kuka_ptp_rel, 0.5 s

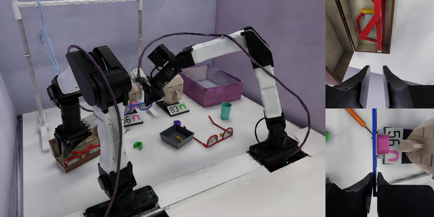R joints 47 112 90 -25 -13 -42, 342 84 151, 29 64 -71, 94 -5 34, 4. L joints 16 88 56 -52 -1 87, 257 422 76, 10 5 -99, -94 -32 -11, 21. Camera -466 417 610, 78 -39 -49, -45 -89 1

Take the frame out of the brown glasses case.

R: PTP_REL {A1 -4.31, A2 6.19, A3 8.65, A4 -2.06, A5 -2.59, A6 -2.08}
R: GRIP(0.0)
L: PTP_REL {A1 0.06, A2 -0.20, A3 -0.30, A4 0.25, A5 -0.16, A6 0.06}
L: GRIP(20.0)
